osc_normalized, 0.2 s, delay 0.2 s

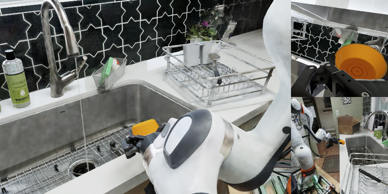R 420 -82 320, 33 -92 -22, 90 37 -21, 74. Camera 353 520 733, 9 -88 -46, -99 -11 0

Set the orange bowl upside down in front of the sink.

[0.005, 0.009, -0.089, -0.014, -0.069, 0.019, 0.23]
